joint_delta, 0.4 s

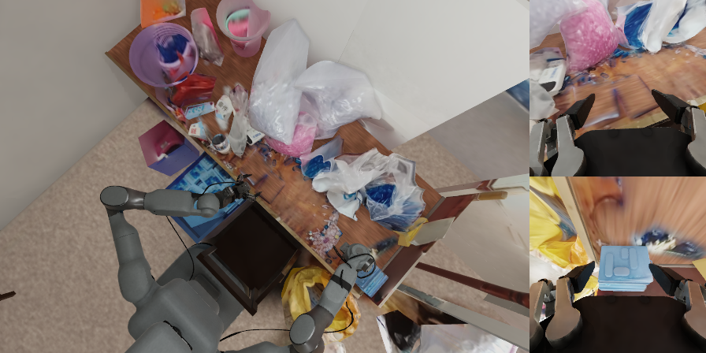R joints 45 70 -121 42 28 -12 -74, 648 -447 92, 0 -50 -86, 100 1 0, 94. L joints -14 -25 59 -114 -101 23 -36, 596 200 114, 74 -20 -65, -26 -97 0, 93. Camera 504 63 1436, 11 10 -99, 70 -71 1

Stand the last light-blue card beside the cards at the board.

R528523483516527491486499 L500500500500500500500501
